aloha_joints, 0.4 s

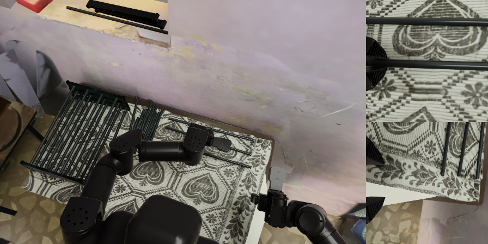R joints -77 -92 76 -140 -146 46 -63, 315 -280 187, 33 5 -94, 15 -99 0, 48. L joints -67 11 -85 -84 -20 72 -80, 478 9 33, 4 0 -100, -100 -1 -4, 12. Camera 12 -63 1303, 42 13 -90, 30 -95 0
[-1.173, 0.190, -1.481, -1.460, -0.347, 1.263, -1.391, 0.12, -1.345, -1.612, 1.319, -2.440, -2.556, 0.801, -1.095, 0.51]

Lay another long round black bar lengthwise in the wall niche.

[-1.353, 0.376, -1.502, -1.753, -0.381, 1.362, -1.517, 0.00, -1.345, -1.612, 1.319, -2.440, -2.556, 0.801, -1.095, 0.52]
